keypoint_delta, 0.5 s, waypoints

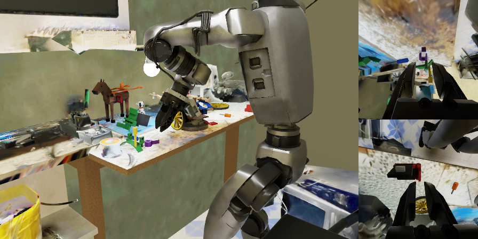R 276 237 1102, -3 100 -3, -52 -4 -86, 14. L -53 252 768, -47 85 -23, 44 0 -90, 28. Camera 302, 0 29 96, 100 0 0

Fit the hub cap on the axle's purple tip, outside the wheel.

R500500500503500503498500496 L494516498498500503502500494
